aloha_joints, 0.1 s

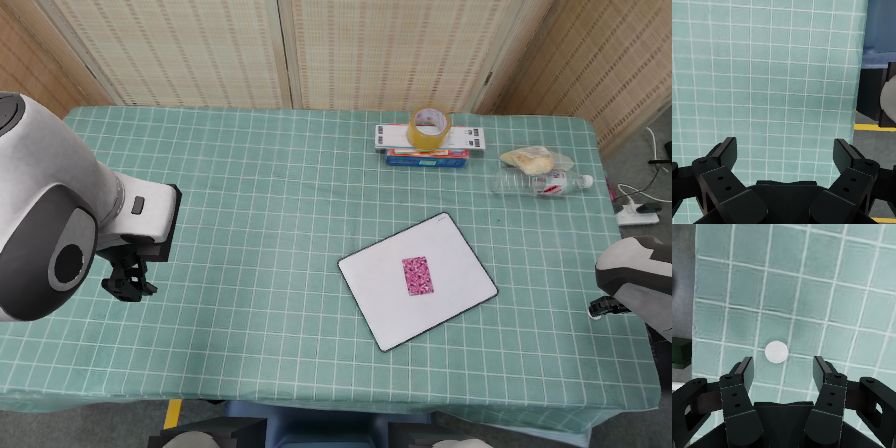R joints -39 9 -6 -146 0 154 82, 319 -576 69, -2 -1 -100, -14 99 -1, 54. L joints 0 -40 0 -154 1 112 45, 327 253 300, -2 1 -100, -100 1 2, 85. Camera 153 -25 863, 39 1 -92, 3 -100 0
[0.005, -0.704, 0.006, -2.681, 0.016, 1.959, 0.786, 1.00, -0.679, 0.159, -0.100, -2.542, 0.003, 2.693, 1.428, 0.63]

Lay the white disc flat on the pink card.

[0.005, -0.704, 0.006, -2.681, 0.016, 1.959, 0.786, 1.00, -0.713, 0.281, -0.075, -2.504, 0.064, 2.779, 1.348, 0.63]
